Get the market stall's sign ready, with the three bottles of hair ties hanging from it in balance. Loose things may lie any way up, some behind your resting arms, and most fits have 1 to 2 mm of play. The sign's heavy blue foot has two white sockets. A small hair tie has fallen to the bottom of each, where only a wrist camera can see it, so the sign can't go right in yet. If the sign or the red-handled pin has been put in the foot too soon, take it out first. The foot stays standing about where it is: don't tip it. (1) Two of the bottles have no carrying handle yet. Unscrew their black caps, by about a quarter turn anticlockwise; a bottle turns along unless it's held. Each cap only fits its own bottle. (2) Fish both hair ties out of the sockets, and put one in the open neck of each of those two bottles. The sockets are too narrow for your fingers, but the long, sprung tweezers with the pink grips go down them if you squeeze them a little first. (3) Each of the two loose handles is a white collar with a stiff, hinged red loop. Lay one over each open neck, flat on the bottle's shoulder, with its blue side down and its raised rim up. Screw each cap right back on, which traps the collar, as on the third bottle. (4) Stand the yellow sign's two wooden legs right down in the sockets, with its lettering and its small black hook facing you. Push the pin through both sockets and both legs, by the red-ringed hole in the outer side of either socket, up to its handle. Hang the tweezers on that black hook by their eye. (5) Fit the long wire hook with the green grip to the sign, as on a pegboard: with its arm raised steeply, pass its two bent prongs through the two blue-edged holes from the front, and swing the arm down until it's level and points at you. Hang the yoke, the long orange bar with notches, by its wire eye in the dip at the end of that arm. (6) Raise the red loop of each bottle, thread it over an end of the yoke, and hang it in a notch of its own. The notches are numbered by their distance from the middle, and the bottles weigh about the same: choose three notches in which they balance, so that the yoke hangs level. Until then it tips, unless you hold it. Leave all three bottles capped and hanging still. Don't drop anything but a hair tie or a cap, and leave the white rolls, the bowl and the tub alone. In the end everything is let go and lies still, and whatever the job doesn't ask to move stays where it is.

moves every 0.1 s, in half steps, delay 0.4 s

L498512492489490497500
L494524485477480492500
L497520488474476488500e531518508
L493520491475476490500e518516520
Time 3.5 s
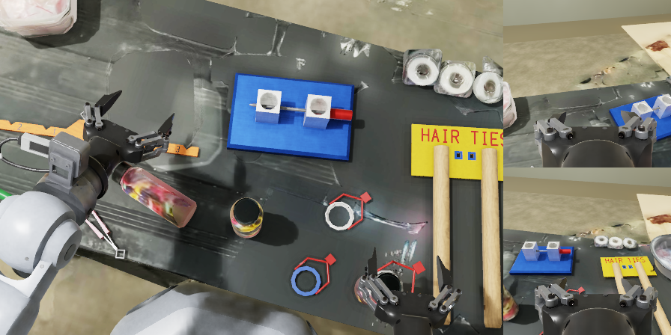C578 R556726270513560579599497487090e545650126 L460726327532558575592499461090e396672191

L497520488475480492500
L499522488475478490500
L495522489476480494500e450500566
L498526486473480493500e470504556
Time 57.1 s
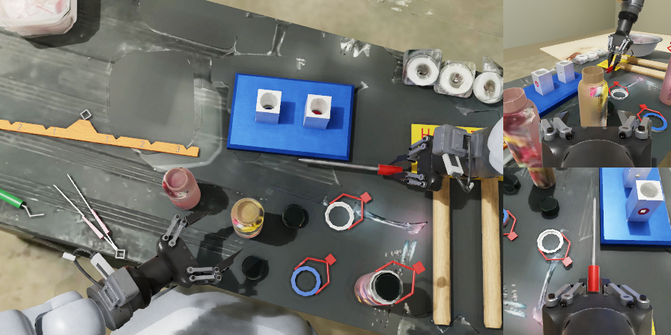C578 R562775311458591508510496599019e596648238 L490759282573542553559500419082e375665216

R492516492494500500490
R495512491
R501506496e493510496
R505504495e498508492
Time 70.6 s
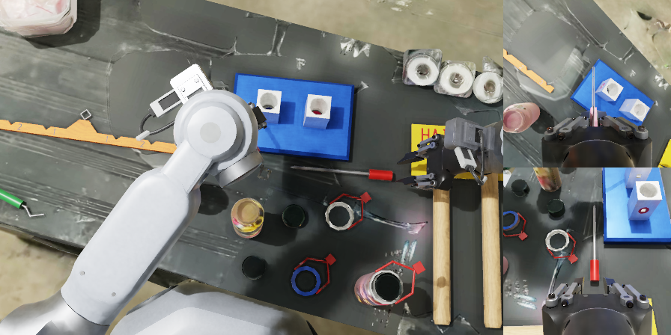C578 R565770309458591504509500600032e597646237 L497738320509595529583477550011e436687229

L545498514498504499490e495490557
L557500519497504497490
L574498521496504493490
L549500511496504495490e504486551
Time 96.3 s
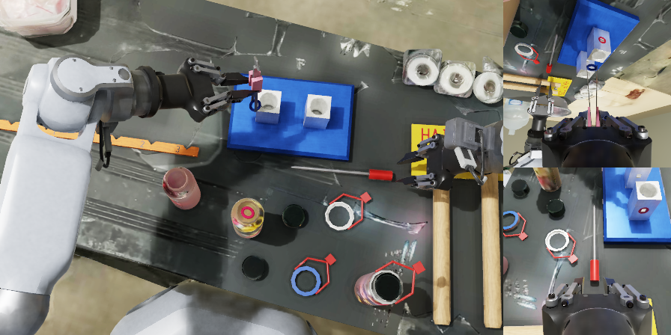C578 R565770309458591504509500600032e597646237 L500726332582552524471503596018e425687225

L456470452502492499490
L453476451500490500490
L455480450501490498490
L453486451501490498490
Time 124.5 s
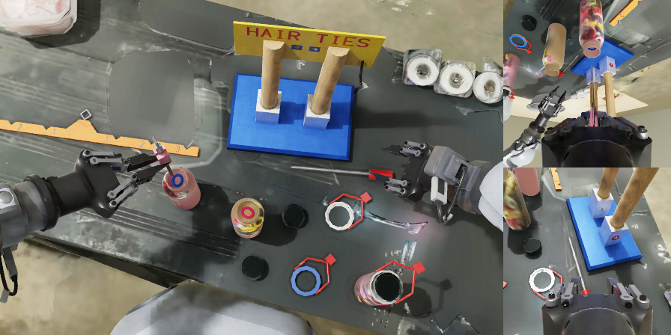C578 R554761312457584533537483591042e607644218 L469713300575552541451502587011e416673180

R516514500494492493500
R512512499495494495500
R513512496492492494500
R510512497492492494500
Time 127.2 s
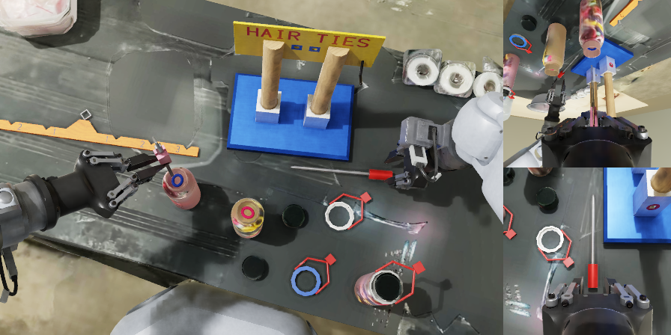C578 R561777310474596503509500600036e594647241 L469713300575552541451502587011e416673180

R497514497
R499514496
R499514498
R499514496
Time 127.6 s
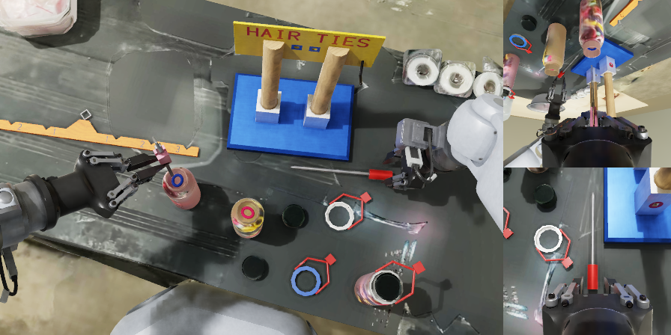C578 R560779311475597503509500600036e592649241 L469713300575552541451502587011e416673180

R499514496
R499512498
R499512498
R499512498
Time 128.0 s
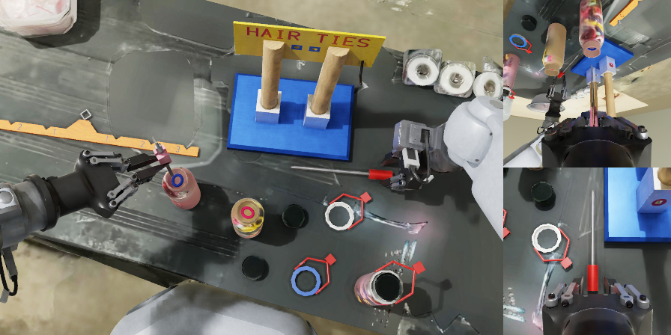C578 R560781311475597503509500600036e591650242 L469713300575552541451502587011e416673180

R499512496
R500500500
hold
R500500500
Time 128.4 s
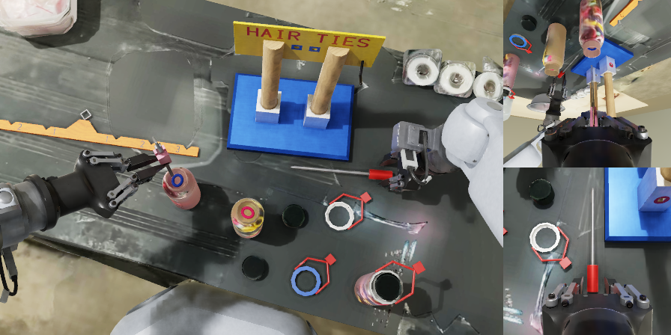C578 R560783311474597502509500600036e589651243 L469713300575552541451502587011e416673180

hold
R499498496
R498498494
R499498496500498500465
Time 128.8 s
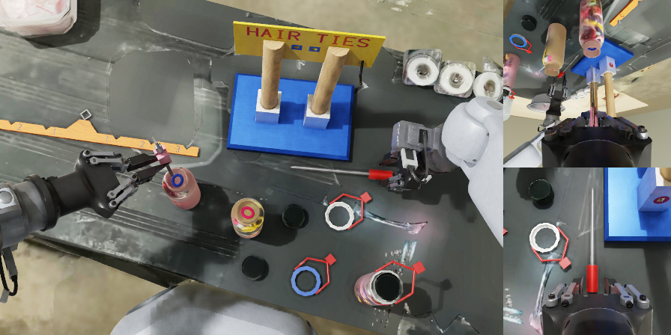C578 R560783311475597502509500600036e589651243 L469713300575552541451502587011e416673180

R499500498500498500465
R499500498500500500477
R498500501500500500484
R498500501501500502483
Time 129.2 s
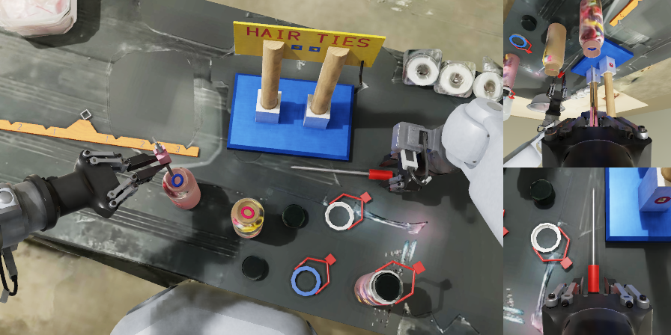C578 R560783310475597502509500600030e590651242 L469713300575552541451502587011e416673180

R498500501501500502483
hold
hold
hold
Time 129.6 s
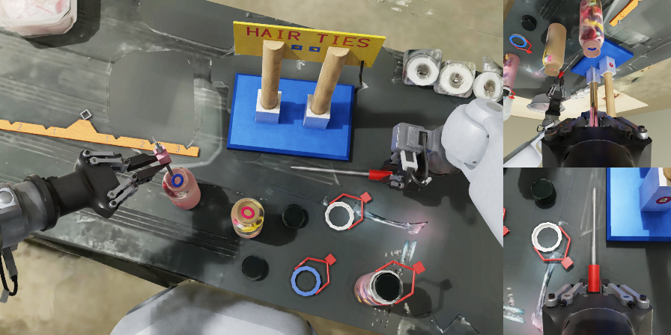C578 R560783310475597502509500600018e590651242 L469713300575552541451502587011e416673180

hold
R523462502502500499490
R546424502506500498490
R565432517518500499490
R556460524529498500490
R538486508521498500490
R533494516523498502490
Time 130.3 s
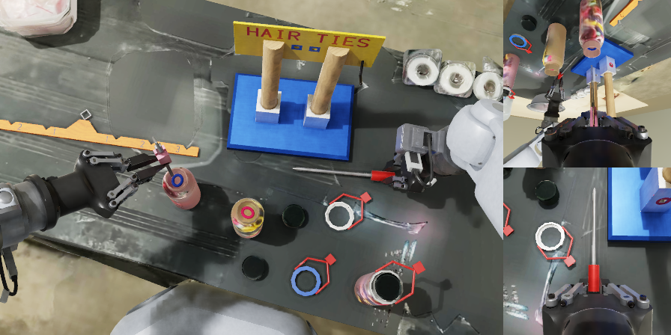C578 R563779309475597503509499600018e593649240 L469713300575552541451502587011e416673180

R533494537532498502490
R533496543531500500490
R516498543527500499490
R502496539523500500490e494518487
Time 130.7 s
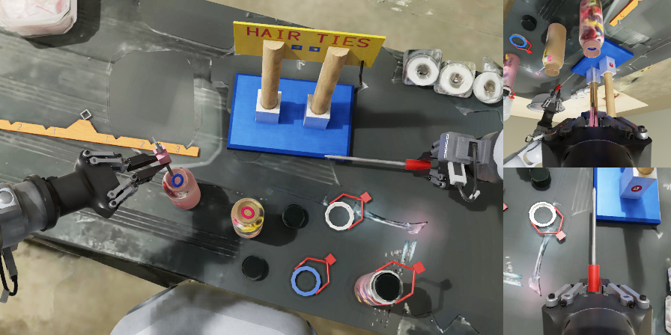C578 R575771314475595520509482598018e603642231 L469713300575552541451502587011e416673180

R500498531517500502490e493518489
R499500525513500501490
R499500525510500499490
R495498520508500500490
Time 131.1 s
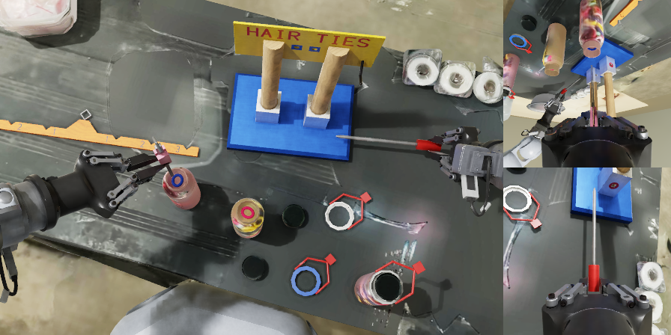C578 R579770323475588539508461592018e604643227 L469713300575552541451502587011e416673180

R497500518508500500490
R498500515508500500490
R497500513506500500490
R498498515506500500490
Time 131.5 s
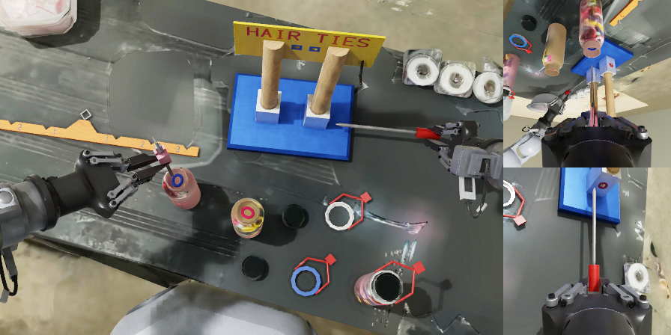C578 R579770327475585547508454588018e603646226 L469713300575552541451502587011e416673180

R497498513
R497500505
hold
hold
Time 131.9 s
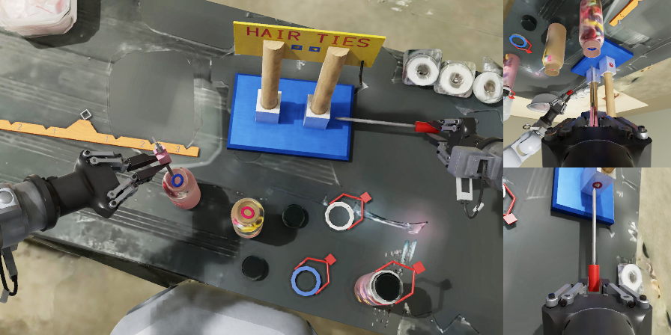C578 R579770330475582551508449586018e602647226 L469713300575552541451502587011e416673180

hold
R497500503
R495502505502498499490
R493502506
R495504504501500498490
R494504502
R489502499
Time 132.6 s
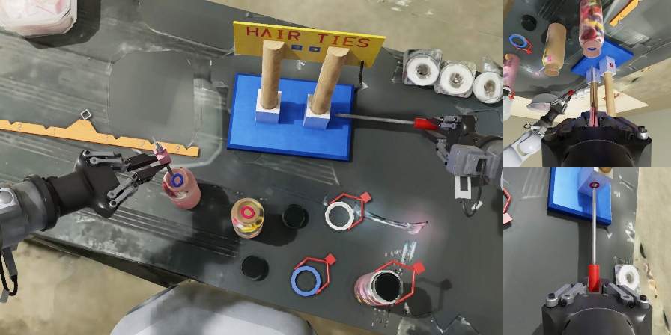C578 R579770332475581553508447585018e602648227 L469713300575552541451502587011e416673180

R487500499
R489502499
R489502499
R489502499
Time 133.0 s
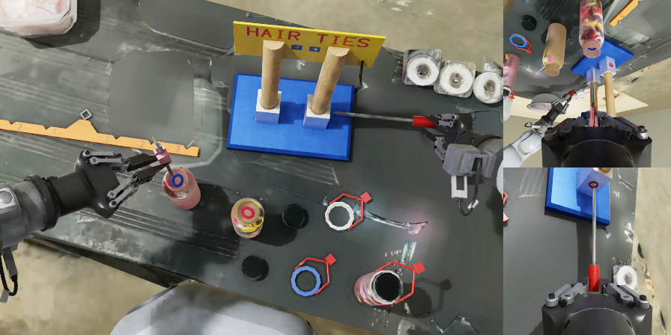C578 R578770333476581554508446584018e601648227 L469713300575552541451502587011e416673180

R489500499
R489500499
R493502498
R496502499
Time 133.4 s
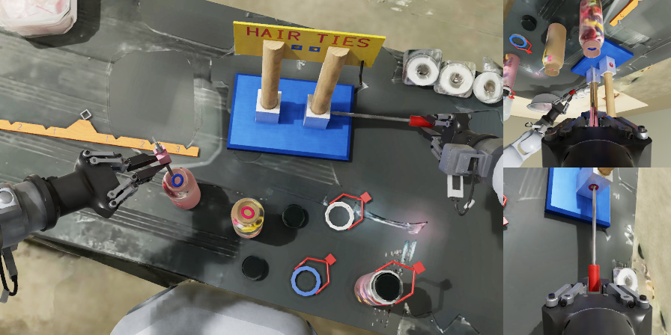C578 R577770333476581554508446584018e601648227 L469713300575552541451502587011e416673180

R496502499
hold
R492500500
R487500499
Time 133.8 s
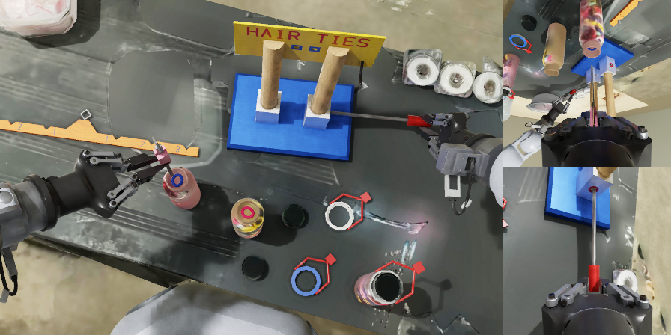C578 R576770333476581554508446584018e601648227 L469713300575552541451502587011e416673180

R484500500
R484500500
R480500501
R481500499
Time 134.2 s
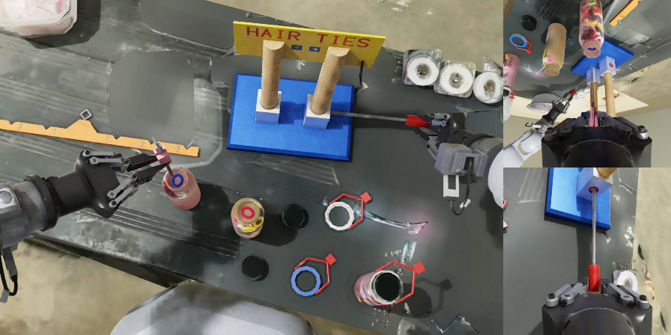C578 R575770333476581554507446584018e601649227 L469713300575552541451502587011e416673180

R481500499
R484500500
R484500500
R484500500
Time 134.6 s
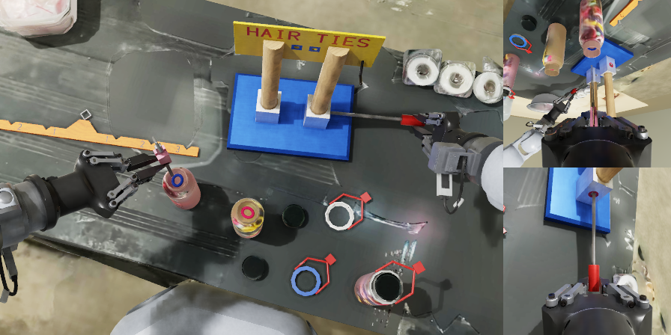C578 R573770334476581554507446584018e600649228 L469713300575552541451502587011e416673180

R482500501
R484500500
R482500501
R482500501
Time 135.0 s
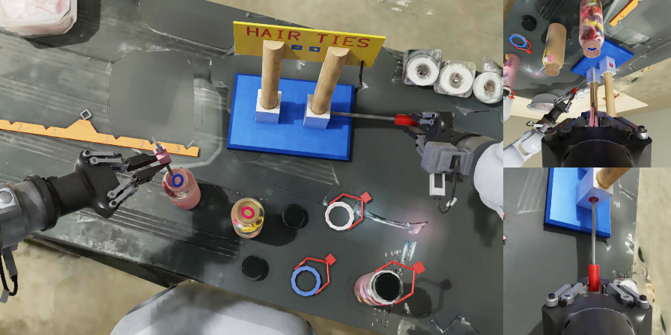C578 R570770334476581554507446584018e600649228 L469713300575552541451502587011e416673180

R484500500
R483500498
R484500500
R482500501
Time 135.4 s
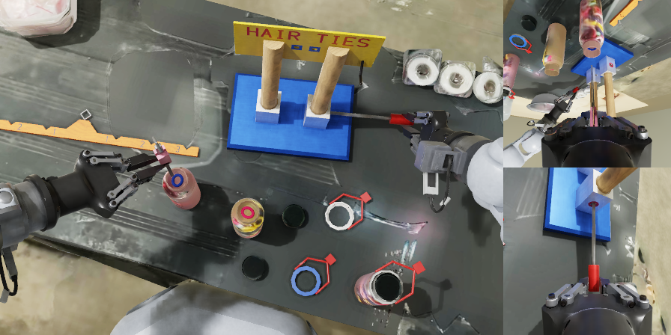C578 R568770334476581554507446584018e599650228 L469713300575552541451502587011e416673180

R484500500
R484500500
R484500500
R484500500
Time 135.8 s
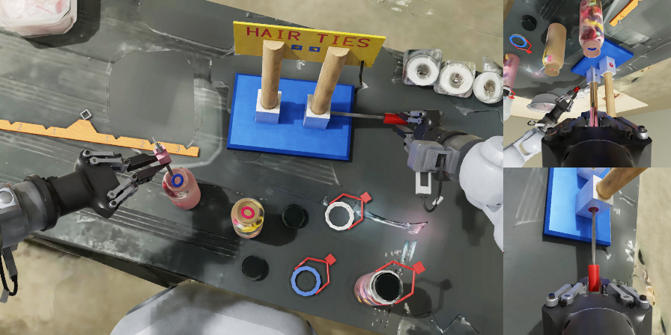C578 R565770334476581554507446584018e599650229 L469713300575552541451502587011e416673180

R482500501
R484500500
R481500499
R483500498
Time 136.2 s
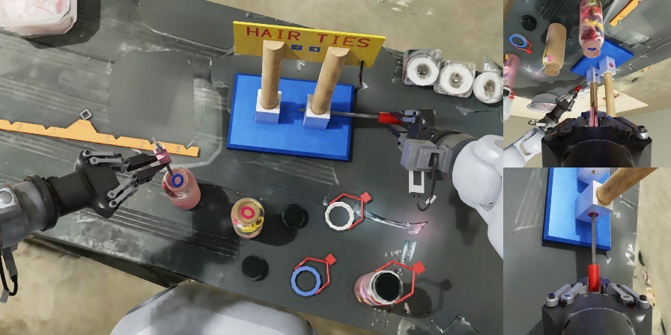C578 R563770335476581554507446584018e598650229 L469713300575552541451502587011e416673180

R484500500
R484500500
R484500500
R484500500
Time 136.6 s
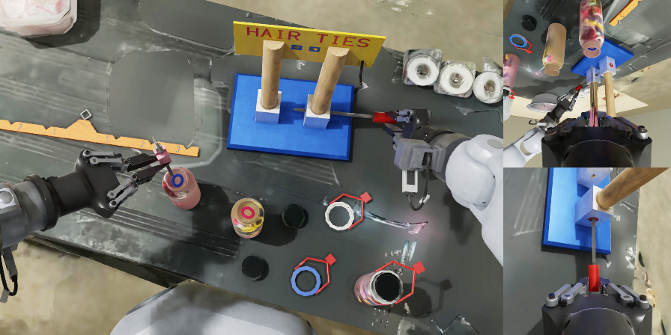C578 R560770335476581554508446584018e598651229 L469713300575552541451502587011e416673180

R484500500
R484500500
R482500501
R482500501
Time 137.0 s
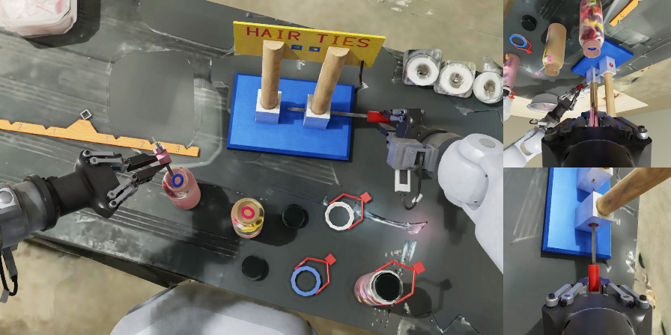C578 R557770335476581554507446584018e597651230 L469713300575552541451502587011e416673180

R484500500
R485498500
R484498500
R482500501
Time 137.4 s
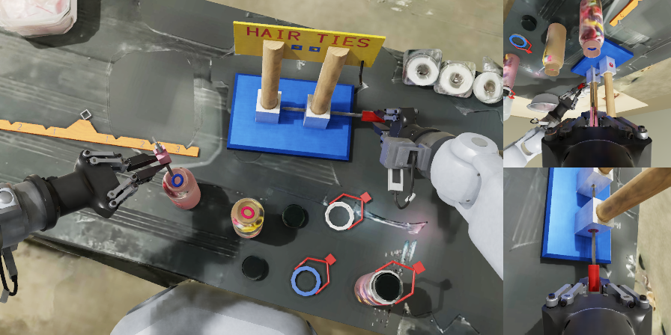C578 R555770336476581554507446584018e597652230 L469713300575552541451502587011e416673180

R482500501
R484500500
R485500500
R484498500
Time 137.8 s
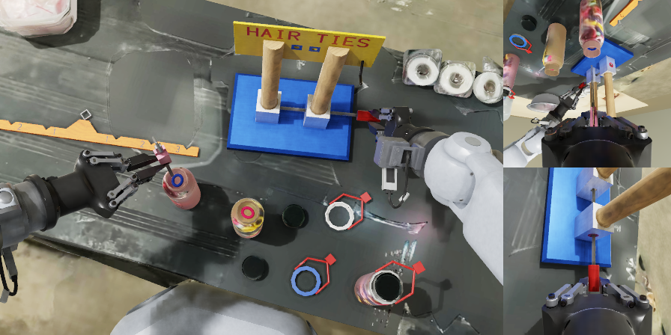C578 R552770336476581554507446584018e596652231 L469713300575552541451502587011e416673180

R482498501
R482500501
R484500500
R484500500
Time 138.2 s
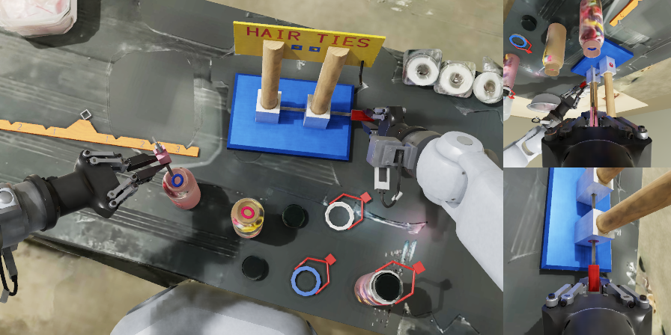C578 R550770336476581554507446584018e595653231 L469713300575552541451502587011e416673180

R484500500
R484498500
R484498500
R484500500e493510496
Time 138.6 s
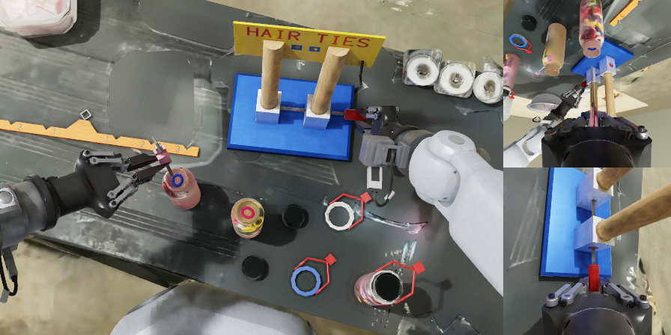C578 R547770336476581554507446584018e594653232 L469713300575552541451502587011e416673180

R482500501e493510496
R482498501
R484498500
R484498500
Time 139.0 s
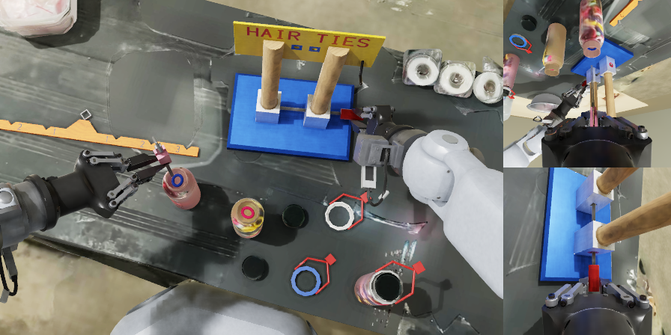C578 R545770337476581554507446584018e594654232 L469713300575552541451502587011e416673180

R484498500
R484500500
R484500500
R484498500
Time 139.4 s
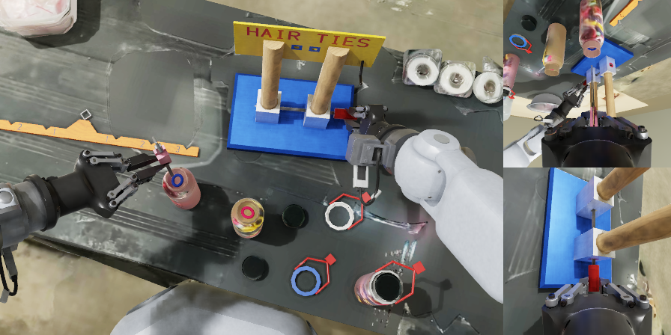C578 R542770337476581554507446584018e593655232 L469713300575552541451502587011e416673180

R484498500
R480498501
R500500500500500500490
hold
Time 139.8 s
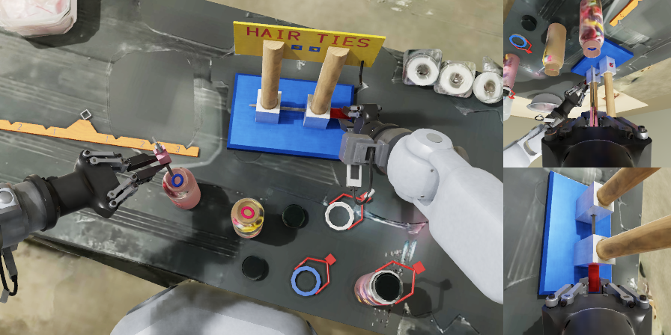C578 R540770337476581554507446584018e592656233 L469713300575552541451502587011e416673180

hold
hold
hold
R498500501500500500517
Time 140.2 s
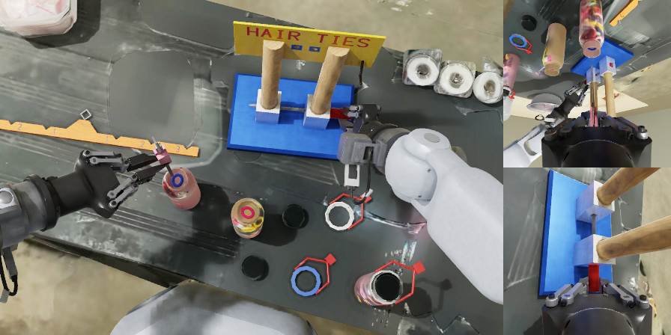C578 R540771337477581554508447584018e591656233 L469713300575552541451502587011e416673180

R498500501500500500517
R498500501500500500515
R500500500500500500505
hold
hold
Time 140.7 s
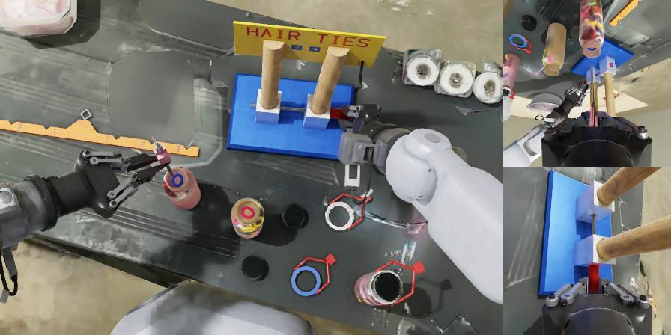C578 R540770337477581554508447584019e592656233 L469713300575552541451502587011e416673180

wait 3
R505476482 L513498501500506500490
R511450466499500502500 L527496501500510500490
R515438458 L534496501502512499490
R502434462495496512500 L535498499500514500490
R489436460491492519500 L533498499500514500490e479510531
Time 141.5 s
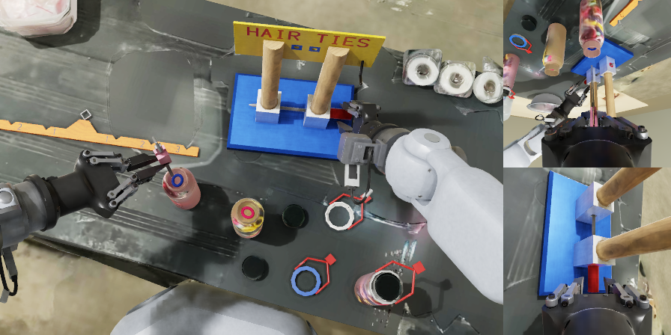C578 R540770337476581554508446584034e593655232 L469713300575552540452502588011e416674180

R495438466493492519500 L534496501500512500490
R492438465491492519500 L535498501500512500490
R489438460487492522500 L537496500500514500490
R492448471491494519500 L531498500500512500490
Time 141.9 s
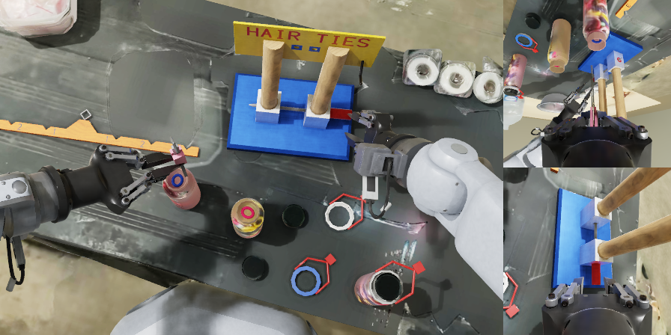C578 R541759328471581550509450586034e601649225 L476713300578552534459502591011e414675185

R494450471491494519500e515484473 L532498502500512500490
R490444463490492524500e515484471 L537498500500514500490
R496450470491494519500 L532496502500512500490
R491452469491492519500 L533498499500512500490
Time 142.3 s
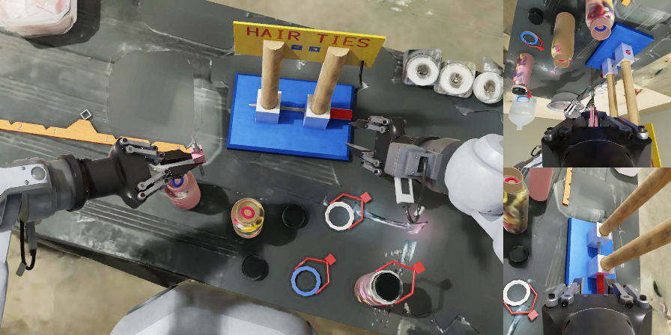C578 R540747320456579542511458590034e608642219 L482712300581552527468502595011e411678191

R481442470490490524500 L535498501500514500490
R490452478490494517500 L531498500500512500490
R485452483490494517500 L532498502501512502490
R473444478488492524500 L537498498498514501490e490508546
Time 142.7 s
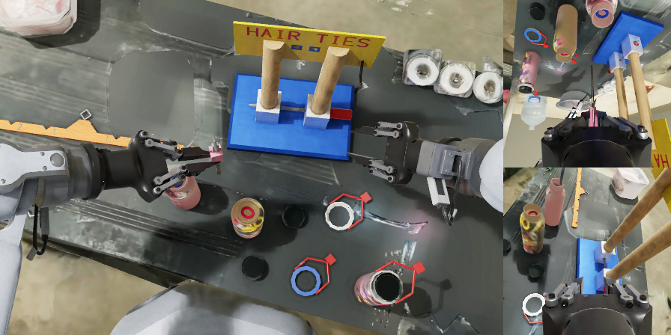C578 R537736313442574533512467594034e611639215 L489711300583552520476502597011e410680197

R482454486491494519500 L532496502500512500490e491506542
R483456490490494517500 L529498500500512500490
R472446487489492522500 L535498499500514500490
R473452493493494519500e493512504 L532498502500512500490
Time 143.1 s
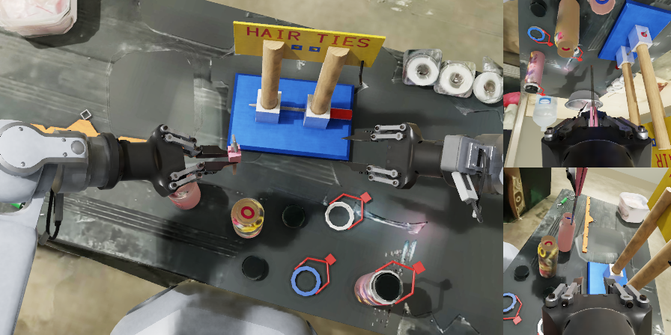C578 R532725307429566524511477597034e612636214 L495710300584553512485502599011e410682204

R473454491491494519500e493516504 L532498502500512500490
R468452488489494520500 L531498500501512502490
R473456491490494517500 L531498500501512502490
R486476495494496510500 L518498499500508500490
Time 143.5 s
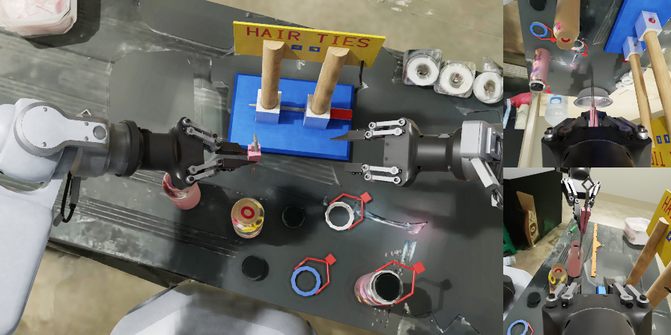C578 R527714305419556515508485599034e612636215 L502710300585552505493502600011e410683212

R489482499496498507500 L506502500
R486478495494498510500 Le489498507
R486478495494496510500 Le489498507
R491484496496498507500
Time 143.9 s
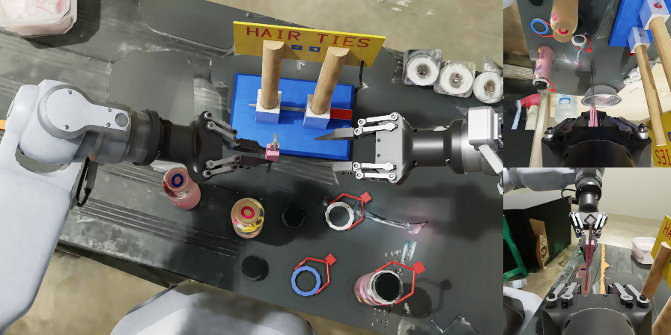C578 R521705302412546508505493600034e610638216 L507709300585553498501501600011e411684218

R493486498497498505500
R493488496497498505500
R491488498497498505500
R493488498497498505500
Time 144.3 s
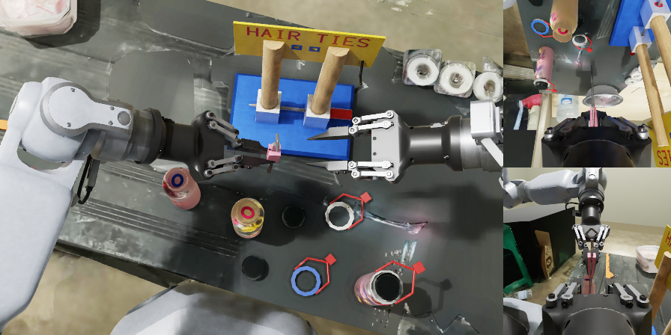C578 R518702301409541504503496600034e610639218 L507709300585553498502501600011e410684219

R495488497497498505500
R498494501
hold
Re504490505
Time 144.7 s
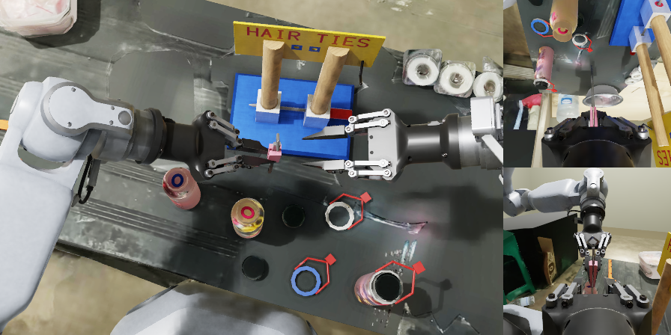C578 R516698300407537502502498600034e609640218 L508709300585553498502501600011e410684220

Re505488505
hold
R504502499
hold
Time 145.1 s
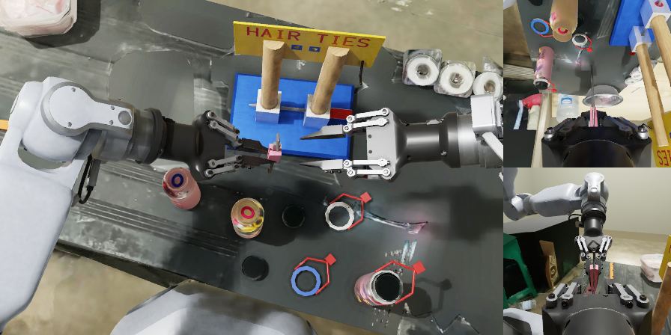C578 R516697300406535501501499600034e609640219 L508709300585553498502501600011e410684220

hold
hold
hold
R485508500
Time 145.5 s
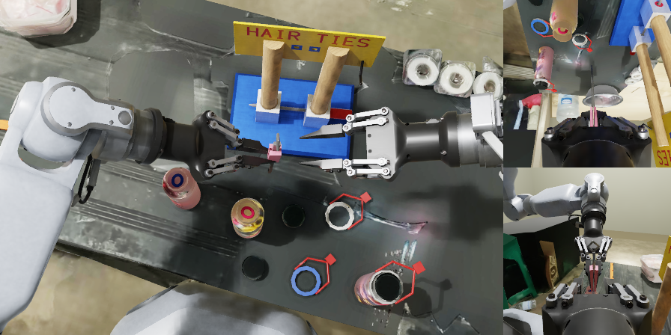C578 R516697300406535501501499600034e609639220 L508709300585553498502501600011e410684220

R471514502499502502500
R464516497
R469516494
R476510496
R482506497
R485506498
R485506498
